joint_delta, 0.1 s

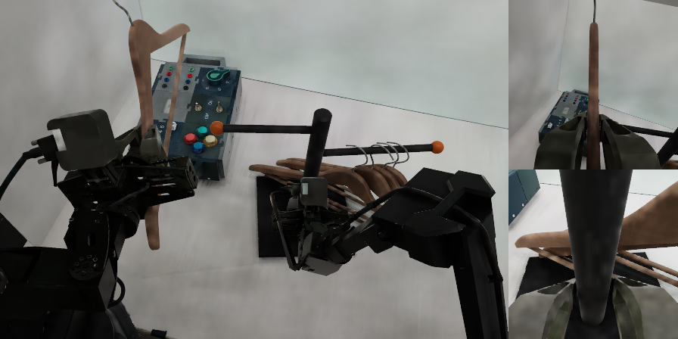R joints 49 32 41 53 -51 -16, 374 -41 75, 87 8 -48, 10 -100 1, 30. L joints -85 -47 51 -102 -90 74, 223 188 435, 97 11 -21, 15 -97 19, 12. Camera -88 5 835, 56 8 -82, 14 -99 0

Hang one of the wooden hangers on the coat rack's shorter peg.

R514500494494506491489 L495552514505476519488
